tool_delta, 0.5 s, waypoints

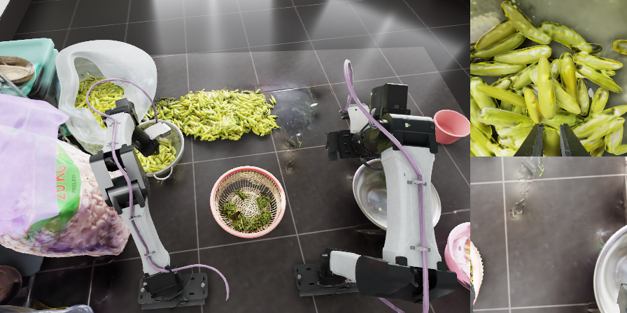R 278 583 377, -4 89 46, 100 0 8, 90. L -315 817 519, 18 97 15, 71 -2 -70, 10. Camera 892, -2 86 52, 100 2 0

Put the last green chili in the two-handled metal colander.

R500500500 L493491517503501492514
